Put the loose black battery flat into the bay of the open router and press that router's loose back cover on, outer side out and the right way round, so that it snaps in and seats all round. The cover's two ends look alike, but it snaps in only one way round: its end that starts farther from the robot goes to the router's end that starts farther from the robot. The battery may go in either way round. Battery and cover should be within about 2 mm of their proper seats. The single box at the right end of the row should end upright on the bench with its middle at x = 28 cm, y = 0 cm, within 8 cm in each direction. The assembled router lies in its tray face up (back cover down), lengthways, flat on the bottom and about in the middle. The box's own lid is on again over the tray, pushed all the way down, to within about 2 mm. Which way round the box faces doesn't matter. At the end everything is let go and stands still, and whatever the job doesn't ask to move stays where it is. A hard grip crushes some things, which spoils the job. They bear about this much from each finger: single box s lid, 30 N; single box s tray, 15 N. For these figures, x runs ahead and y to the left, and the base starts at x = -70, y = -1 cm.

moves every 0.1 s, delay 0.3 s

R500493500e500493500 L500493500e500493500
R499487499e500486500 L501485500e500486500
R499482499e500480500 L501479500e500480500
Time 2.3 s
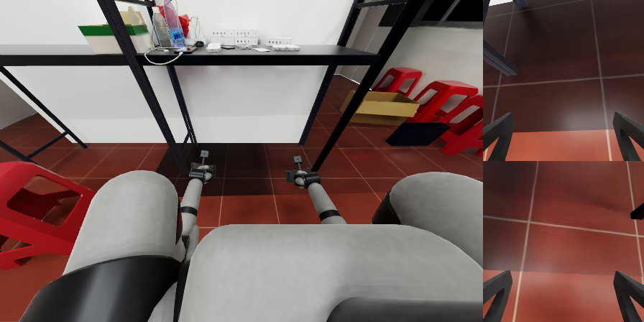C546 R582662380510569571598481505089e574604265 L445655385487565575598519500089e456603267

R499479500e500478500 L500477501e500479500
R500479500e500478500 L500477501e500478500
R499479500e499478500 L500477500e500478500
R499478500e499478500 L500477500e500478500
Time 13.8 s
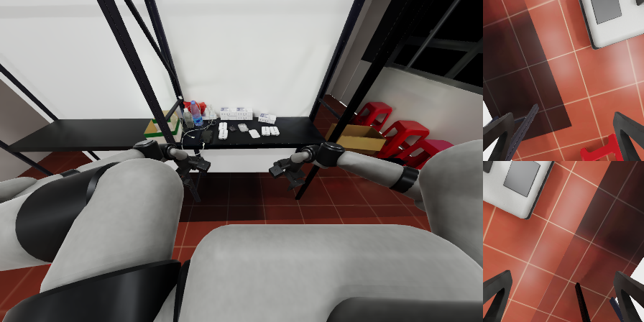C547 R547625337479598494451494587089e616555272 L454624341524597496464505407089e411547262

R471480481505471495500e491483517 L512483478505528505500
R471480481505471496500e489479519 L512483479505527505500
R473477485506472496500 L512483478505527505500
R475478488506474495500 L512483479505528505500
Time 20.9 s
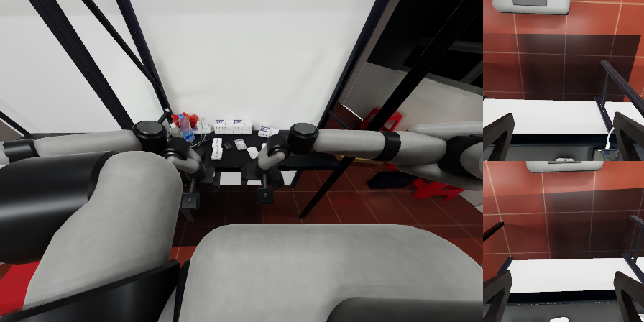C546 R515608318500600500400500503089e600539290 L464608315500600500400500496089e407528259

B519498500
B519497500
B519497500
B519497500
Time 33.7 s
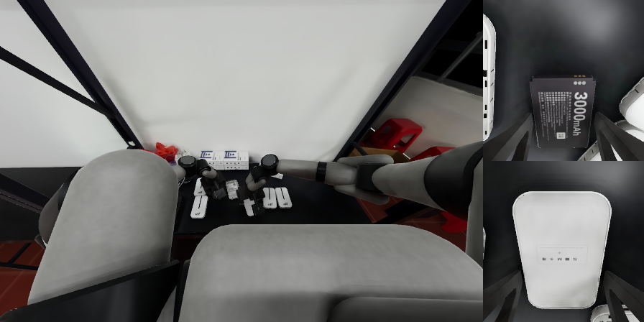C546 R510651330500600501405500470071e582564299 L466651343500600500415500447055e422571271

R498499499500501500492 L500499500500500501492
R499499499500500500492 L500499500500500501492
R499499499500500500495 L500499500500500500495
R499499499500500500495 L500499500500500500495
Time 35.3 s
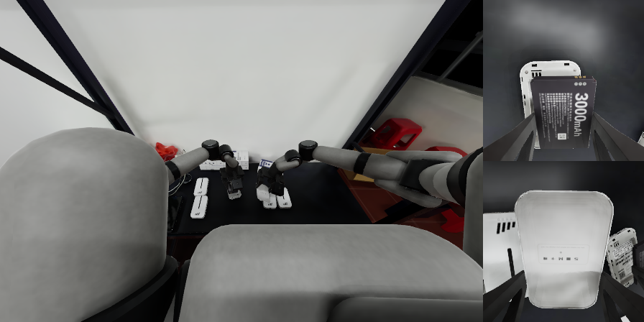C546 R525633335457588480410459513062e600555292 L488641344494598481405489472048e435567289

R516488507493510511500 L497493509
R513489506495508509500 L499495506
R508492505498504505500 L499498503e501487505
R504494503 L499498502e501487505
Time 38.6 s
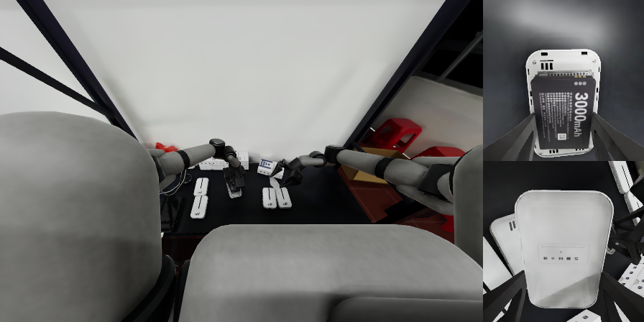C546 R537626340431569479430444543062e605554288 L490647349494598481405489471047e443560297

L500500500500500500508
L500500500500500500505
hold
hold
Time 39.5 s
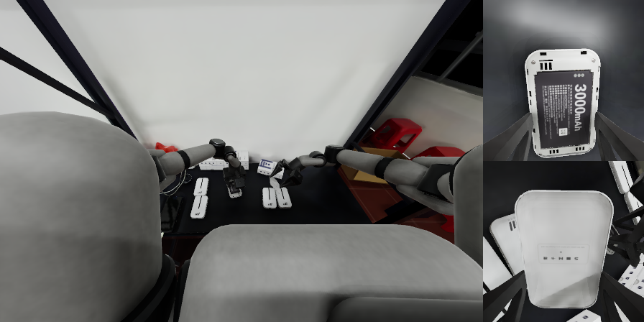C546 R537626340431569479430444543062e605554288 L490647349494598481405488472055e443559297

L497500499
L498501498
L499500498
hold
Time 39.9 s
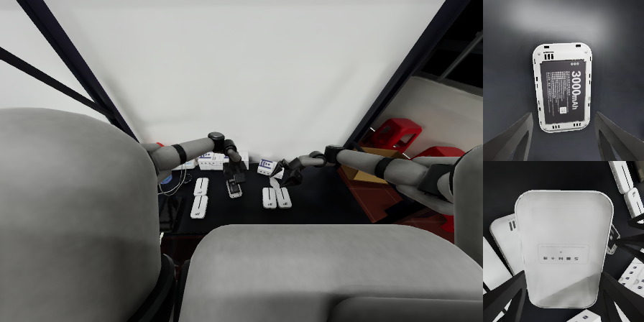C546 R537626340431569479430444543062e605554288 L490639350494598482404489473055e441556297

hold
hold
hold
R487494492495505508500 L493488482497495489524
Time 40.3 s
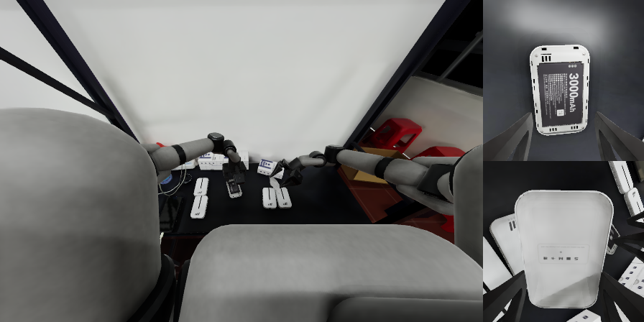C546 R537626340431569479430444543062e605554287 L490640349494598481405489472055e439555297

R473489484491509517500 L485478464495490479524
R467490476488510520500 L473475457494487476515
R466494473487510520500 L469477456493487477500
R466490476488510520500 L476476454493488475500
R467489477488510520500 L479474455493488474500
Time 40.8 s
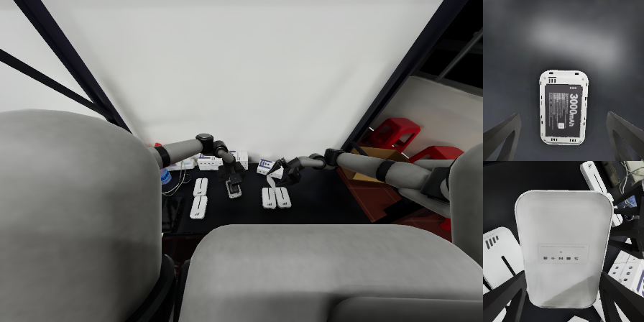C546 R530621338420556481443437553062e606556286 L488633341515596478407507464078e430551289

R469491477488510519500 L485476462493488475500
R470492477488509519500 L492478469493488475500
R473493480490508516500 L507479482494489474500
R476494483492507514500 L516480490494489473500
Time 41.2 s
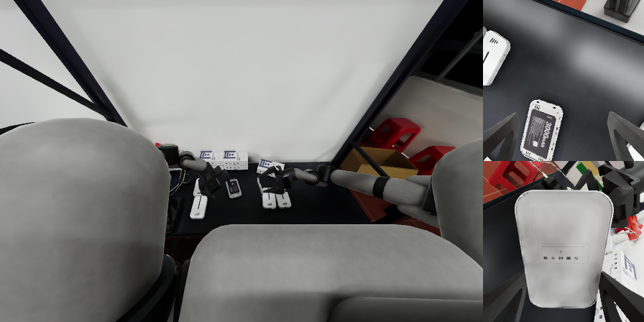C546 R517616330405528487471434569062e607562281 L480624324552582476422534447079e416542274

R480494486494505511500 L520482497494488473500
R484496488495503508500 L520483499493488474500
R491499492497501504500 L521483501494489474500
R495500495 L523482502495489474500
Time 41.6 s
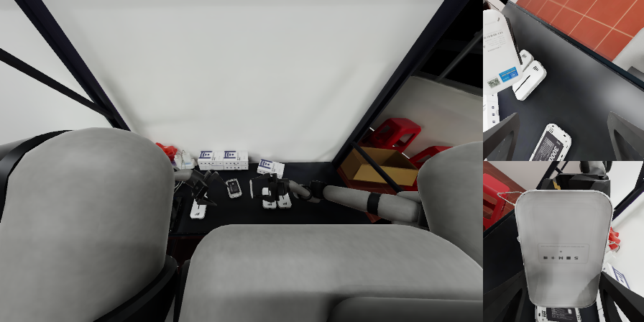C546 R508613324400506497494439579062e607568277 L483616316581555481448552432079e413542267

R497500497 L523486501495490478500
R497500497 L522489501496492481500
R497500497 L522492501497493483500
R498500497 L523493501498494484500
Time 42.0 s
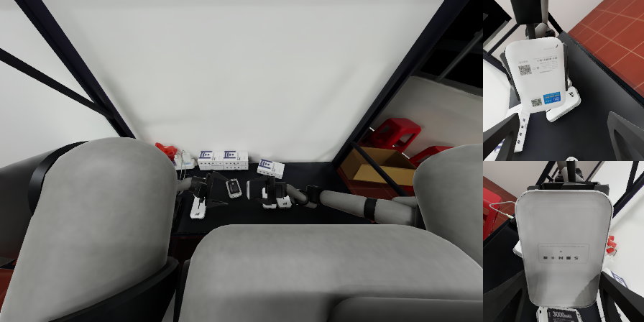C546 R505612322400501499499442581062e606571275 L491610316597524492479558421079e414550266

R499500498 L514495500499497491500
L506495500501500496500
L501495500
L500496501
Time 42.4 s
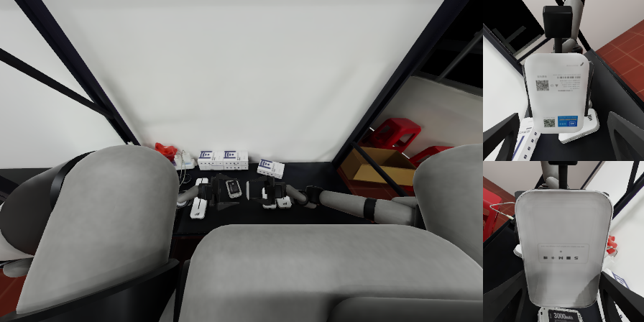C546 R505612321400500499499442581062e606571275 L500609317600502502501556417079e415558266

L500496501
L501496500
L500498500
L500498501
L501498501
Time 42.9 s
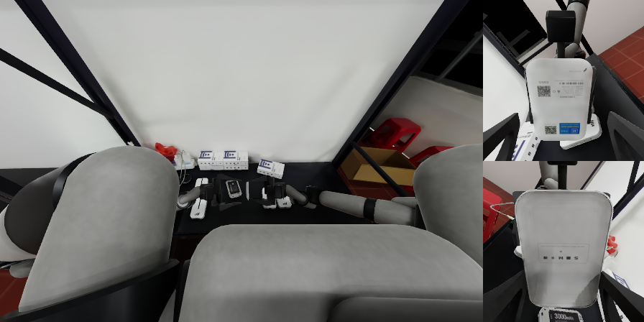C546 R505612321400500499499442582062e606571275 L500608317600501502501556417079e416559266

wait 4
L505498500
L509497500
L510497500
L507499500
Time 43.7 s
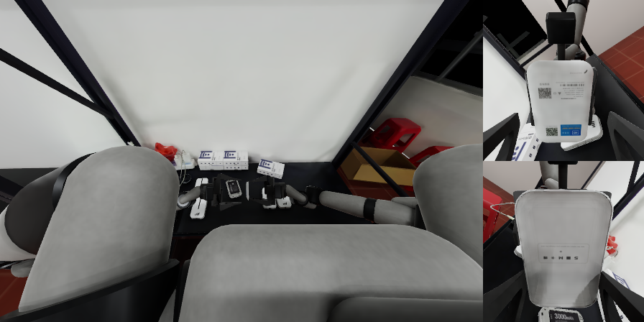C546 R505612321400500499499442581062e606571275 L500608317600501502501557418079e416559266

L506500500
L507500500
L509499500500499500500
L509499500
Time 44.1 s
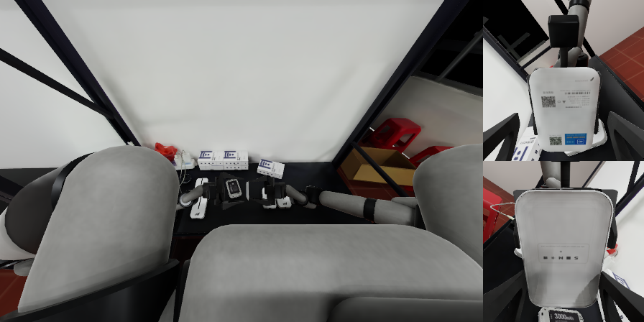C546 R505612321400500499499442581062e606571275 L503606317600500502501558418079e416560266

L507500499
L504501498
L502502498
L501502498
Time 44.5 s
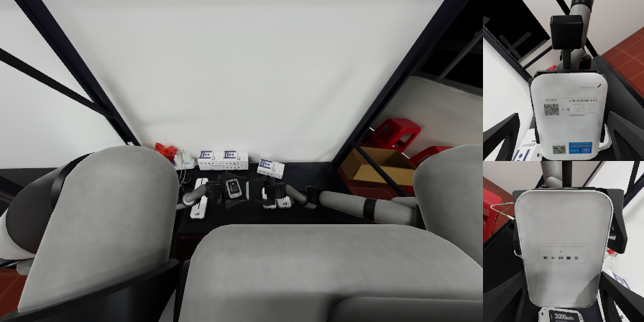C546 R505612321400500499499442581062e606571275 L505606318600500502502559419079e416560266

L501502498
L501502498
hold
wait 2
L500500500499500500495
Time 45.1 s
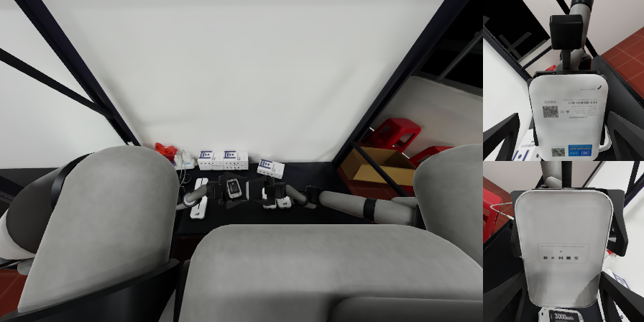C546 R505612321400500499499442581062e606571275 L506606318600500503502558419079e416560266

L500500500500500500495
L500500500500500500492
L500499501500500500492
L500499501500500500492
L499499501500500500492
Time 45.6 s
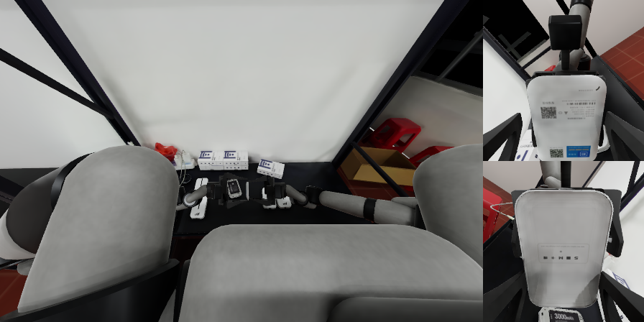C546 R505612321400500499499442581062e606571275 L506606318600500502502558419073e416560266

L500499501500500500492
L500499501500500500492
L500499501500500500492
L500499500500500500495
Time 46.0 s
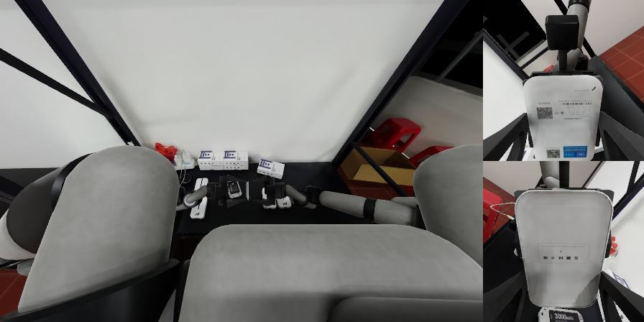C546 R505612321400500499499442581062e606571275 L506607317600501502501558419062e416560266

L500499500500500499506
hold
hold
hold
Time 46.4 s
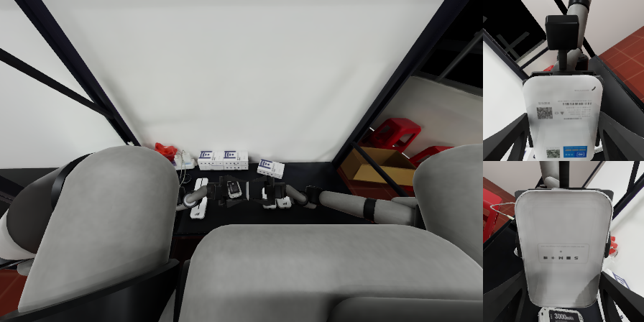C546 R505612321400500499499442581062e606571275 L506607317600501502501558418062e416560266

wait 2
R499499500500500500519
R499499500500500500519
R499499500500500500512
hold
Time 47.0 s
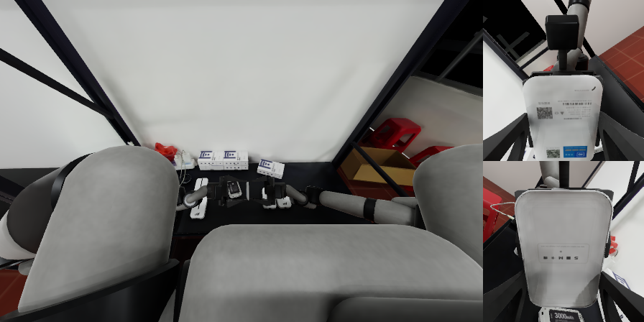C546 R505613321400501499499442582065e606571275 L506607317600501502501558418062e416561266

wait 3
R524499500 L491502505501501504500
R547499500 L482504509503502508500
R562501502 L478507518506505515500
R564503506 L477508526508507520500
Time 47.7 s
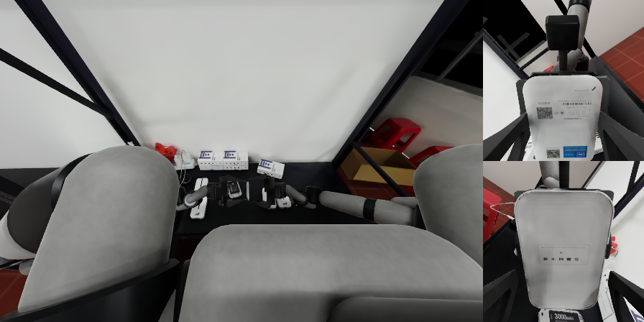C546 R505612321400500498499442581079e606570275 L506607317600501502501558418062e416560267

R553498505 L479509533509508524500
R545499504 L481511535510508525500
R534498503 L482511535510508525500
R528497504 L481512534510509525500
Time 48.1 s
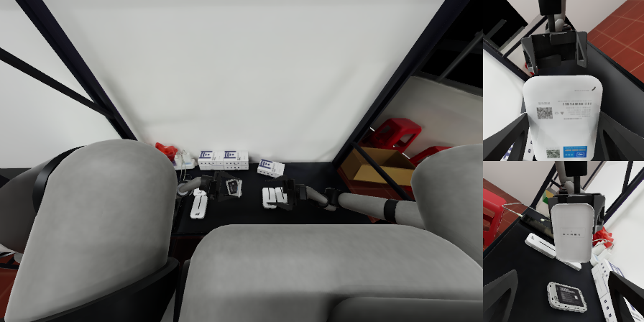C546 R528613320400500498499443582079e611564272 L496612325596527493478561424062e416555270

R517496504 L483514531510509526500
R508497504 L487514529510509526500
R503497503 L494517521510509526500
R503497502e502503496 L498519516510509526500
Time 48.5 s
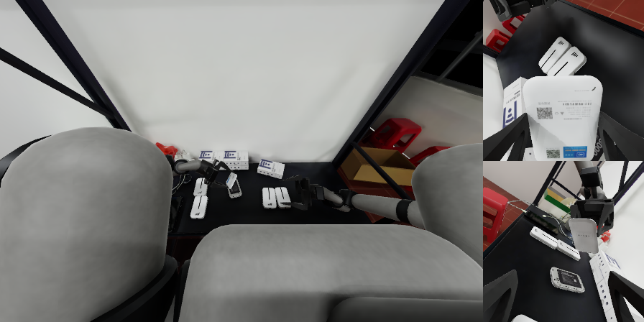C546 R538613320400500499499443582079e613562272 L488617337580558488449557436062e419551277

R503497503e502503495 L505520508509509525500
R502498502 L510521502509510525500
L511522500509510525500
L510521502510510525500
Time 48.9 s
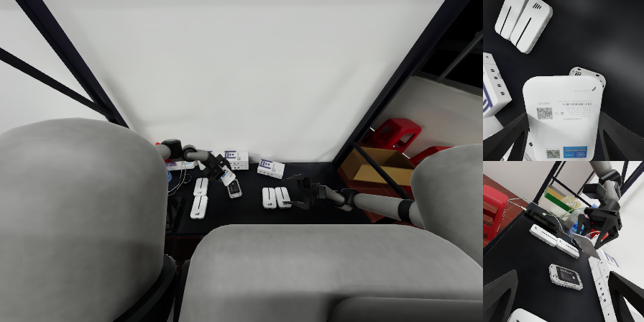C546 R539612321400500498499442581079e613562271 L485624344557582489427544448062e422549282

L510519504509508522500e512510510
L509518503508507520500e513512510
L507518501506505514500
L505518500504505511500
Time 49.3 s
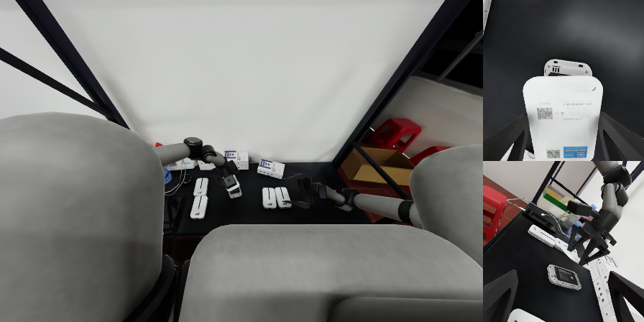C546 R539612321400500499499442582079e613562271 L488634344524597493409519462062e425550285

L501516503503503508500
L500516503503502507500
L498510501502500504500
Re501502496 L499504500
